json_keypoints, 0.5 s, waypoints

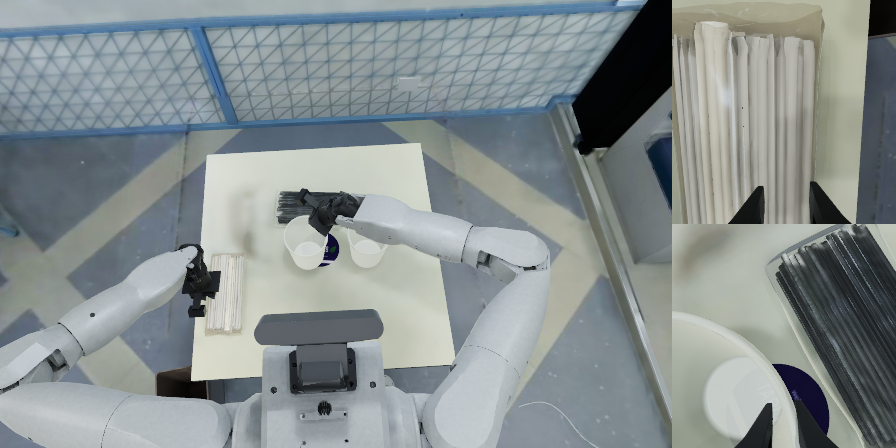R 586 35 167, 25 49 -83, 85 -52 -5, 12. L 384 353 100, -21 1 -98, -1 100 1, 23. Camera 29 -25 1386, 41 -1 -91, -5 -100 -1
{"right": {"points": [556.0, -24.7, 266.7, 572.5, 42.8, 167.6, 599.5, 26.3, 165.8]}, "left": {"points": [409.0, 351.4, 217.3, 383.3, 374.2, 100.3, 383.8, 331.0, 99.8]}}

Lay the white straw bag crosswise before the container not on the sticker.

{"right": {"points": [553.7, -24.3, 262.0, 555.3, 52.2, 163.9, 611.1, 18.1, 160.1]}, "left": {"points": [403.4, 352.8, 207.0, 381.6, 375.1, 89.1, 381.6, 331.0, 89.0]}}
